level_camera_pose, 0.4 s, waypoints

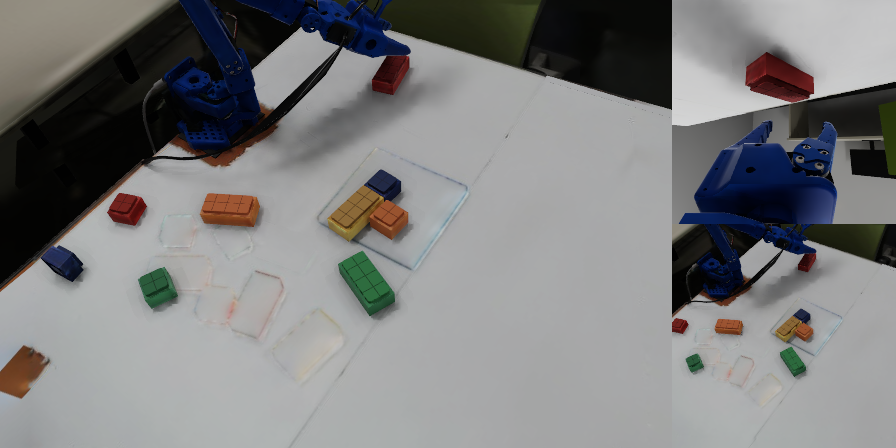R 34 480 657, 76 60 25, -32 0 95, 52. Camera 536, -9 80 59, 99 11 0
R509620414576560525468500595052

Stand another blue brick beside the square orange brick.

R495619433573535558438501578052
